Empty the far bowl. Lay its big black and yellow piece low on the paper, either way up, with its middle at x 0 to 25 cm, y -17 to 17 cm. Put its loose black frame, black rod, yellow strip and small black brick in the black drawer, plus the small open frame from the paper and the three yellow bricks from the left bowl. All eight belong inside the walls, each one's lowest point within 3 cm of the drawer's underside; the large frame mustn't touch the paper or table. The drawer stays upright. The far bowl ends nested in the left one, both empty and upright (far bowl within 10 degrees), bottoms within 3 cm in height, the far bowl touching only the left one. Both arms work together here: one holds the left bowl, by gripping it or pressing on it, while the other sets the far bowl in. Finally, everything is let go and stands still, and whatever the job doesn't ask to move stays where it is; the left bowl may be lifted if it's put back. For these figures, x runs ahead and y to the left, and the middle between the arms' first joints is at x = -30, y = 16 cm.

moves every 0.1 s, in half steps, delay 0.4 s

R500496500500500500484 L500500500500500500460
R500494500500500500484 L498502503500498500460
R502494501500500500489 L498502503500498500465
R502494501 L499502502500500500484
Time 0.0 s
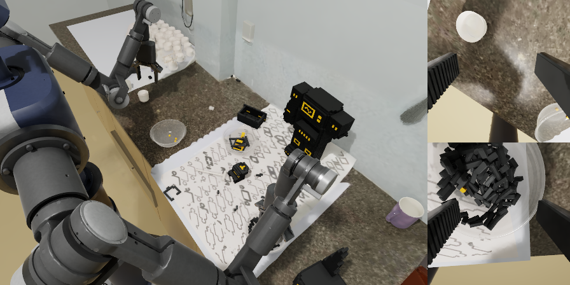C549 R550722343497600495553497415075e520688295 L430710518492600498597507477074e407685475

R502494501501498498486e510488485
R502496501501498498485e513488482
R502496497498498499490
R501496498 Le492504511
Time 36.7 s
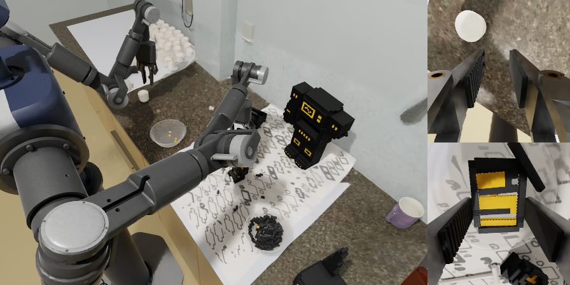C549 R533725447509599507592495462053e505646363 L430710518492600498597507477026e406686478

hold
hold
R499510502503500500500
R498520503504500498500
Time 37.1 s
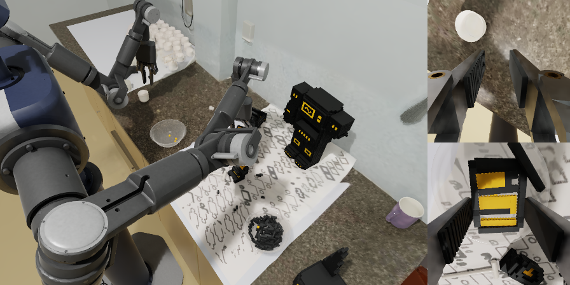C549 R533722447509599508592495462053e505645363 L430710518492600498597507477026e406686478

R497518500
R496516499503500500500
R497518500506500499500
R498520499
R496518499501500498500
R497514500504500498500
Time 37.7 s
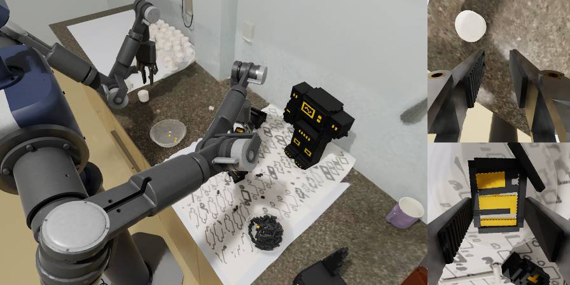C549 R532725447509599509592495461053e505649361 L430710518492600498597507477026e406686478

R497514500
R498514499e508504491
R498508499e507500493
R501506498501498498500
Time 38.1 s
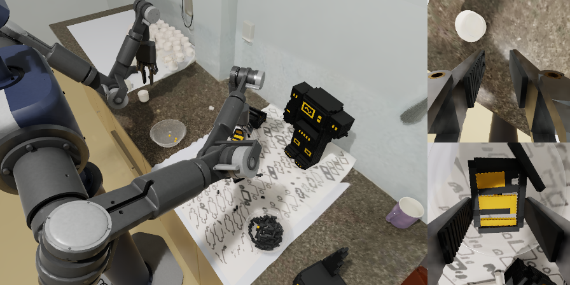C549 R532728448511599512592495461053e506653359 L430710518492600498597507477026e406686478

R497508500
R497508500502500501500
R497506500
R497506500503500500500
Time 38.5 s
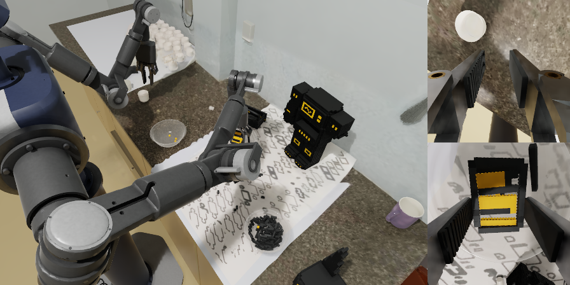C549 R531730448511598514592495462053e507655357 L430710518492600498597507477026e406686478

R499506502
R500506500
R497504500506498512500
R494504501511494522500e526504477
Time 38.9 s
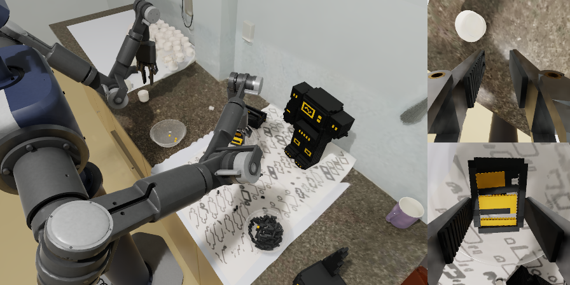C549 R531731448511598515592495462053e507657356 L430710518492600498597507477026e406686478

R501504498507496517500e523498482
R503506495506498516500
R498504499510496521500
R503502500509498518500
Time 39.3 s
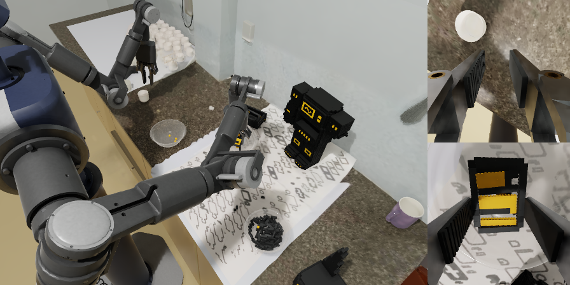C549 R529733449505598519593502464053e509658354 L430710518492600498597507477026e406686478

R501504498509498518500
R497504500510496521500
R498504499508498520500
R497502500508496520500
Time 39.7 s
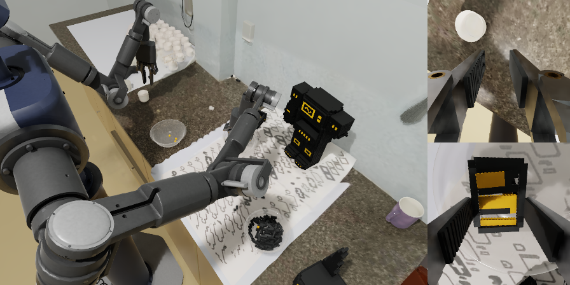C549 R529733449491596525593518468053e512659351 L430710518492600498597507477026e406686478

R497502500510496521500
R497500500509498518500
R498502499503500509500
hold
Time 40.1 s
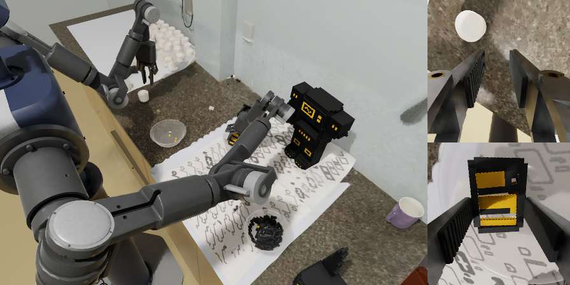C549 R528734449475592531590534473053e514659350 L430710518492600498597507477026e406686478

hold
hold
hold
hold
